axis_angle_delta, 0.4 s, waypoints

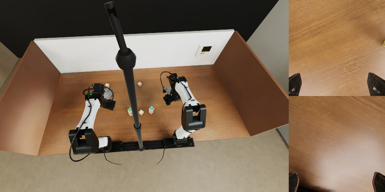R 267 -230 159, -1 0 -100, 43 -90 0, 79. L 273 232 159, 30 -10 -95, -35 -94 -1, 79. Camera -171 0 995, 52 -3 -86, -7 -100 0

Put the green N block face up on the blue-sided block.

right position: 0.0 0.0 0.0; gripper: 8.0
left position: -0.5 0.6 0.2; rotation: -0.87 -0.24 -0.43 1.0; gripper: 8.0
